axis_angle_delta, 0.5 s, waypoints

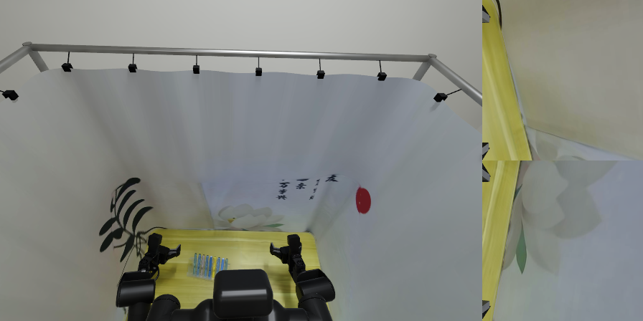R 362 -216 231, 82 14 -55, 16 -99 0, 107. L 363 325 220, 79 -23 -57, -28 -96 0, 107. Camera -53 22 1297, 66 -3 -75, -1 -100 3

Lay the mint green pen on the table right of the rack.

right position: -2.0 5.0 -2.4; rotation: 0.74 -0.09 0.67 6.5; gripper: 3.8
